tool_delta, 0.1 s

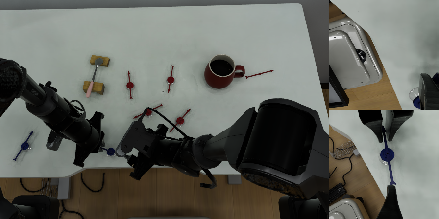R -81 752 174, -58 77 26, 47 6 88, 51. L -186 807 193, 15 99 -6, 30 1 95, 8. Camera 855, -1 94 35, 100 1 0

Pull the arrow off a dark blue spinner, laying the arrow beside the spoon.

R511483514504506490501 L513496500499500504492
